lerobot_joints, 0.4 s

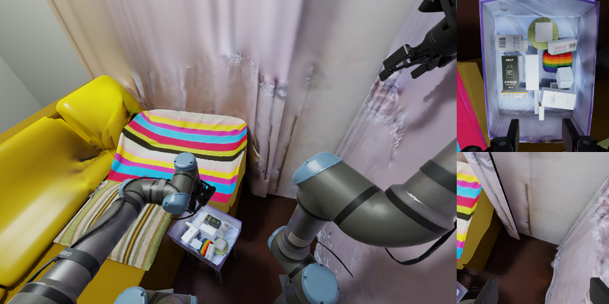R joints 24 -87 25 -39 -65 -63, 365 -525 729, 48 -1 -87, -2 -100 0, 87. L joints -102 -77 -122 -69 91 113, 343 102 190, -1 0 -100, -82 57 1, 45. Camera -111 -17 977, 70 -5 -71, -10 -99 -3
{"right_j1.pos": 23.7, "right_j2.pos": -87.2, "right_j3.pos": 24.5, "right_j4.pos": -38.6, "right_j5.pos": -64.8, "right_j6.pos": -63.3, "right_grip.pos": 100, "left_j1.pos": -101.9, "left_j2.pos": -77.0, "left_j3.pos": -122.4, "left_j4.pos": -69.5, "left_j5.pos": 91.1, "left_j6.pos": 113.2, "left_grip.pos": 52}

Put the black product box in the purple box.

{"right_j1.pos": 23.7, "right_j2.pos": -87.2, "right_j3.pos": 24.5, "right_j4.pos": -38.6, "right_j5.pos": -64.8, "right_j6.pos": -63.3, "right_grip.pos": 100, "left_j1.pos": -101.0, "left_j2.pos": -75.1, "left_j3.pos": -121.4, "left_j4.pos": -72.3, "left_j5.pos": 91.1, "left_j6.pos": 114.1, "left_grip.pos": 52}
